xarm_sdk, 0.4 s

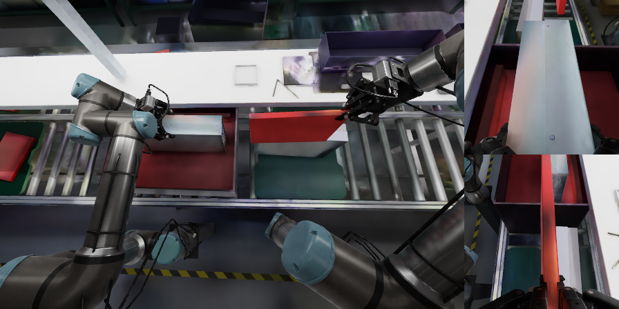R 421 -286 553, 2 42 -91, 100 -2 2, 13. L 473 266 373, -2 -57 -82, -100 2 1, 86. Camera 152 -4 1039, 29 6 -95, 2 -100 -5
right.set_servo_cartesian([421.0, -285.6, 552.8, 178.9, -24.6, 89.5])
right.set_gripper_position(131)
left.set_servo_cartesian([473.5, 266.1, 372.8, 179.1, -34.8, -90.7])
left.set_gripper_position(835)

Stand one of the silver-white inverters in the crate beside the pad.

right.set_servo_cartesian([420.9, -285.5, 553.0, 178.9, -24.6, 89.5])
right.set_gripper_position(2)
left.set_servo_cartesian([480.6, 264.1, 341.0, 179.9, -35.1, -91.2])
left.set_gripper_position(443)
